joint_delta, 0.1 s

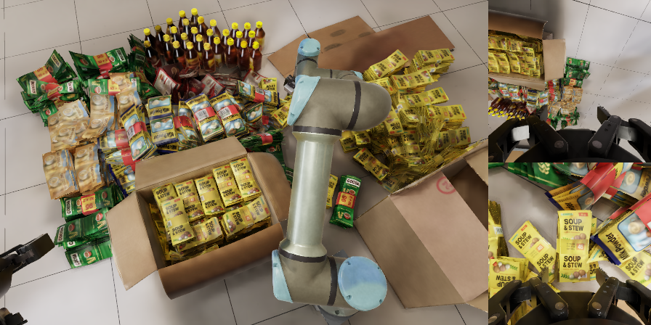R joints 53 -28 70 -132 -91 39, 686 -609 87, 0 0 -100, 97 25 0, 85. L joints 72 -128 113 -104 -83 -14, 370 307 664, 49 -2 -87, 2 100 -1, 88. Camera 89 12 1247, 36 -21 -91, -51 -86 0

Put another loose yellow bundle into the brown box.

R499514496490500500499
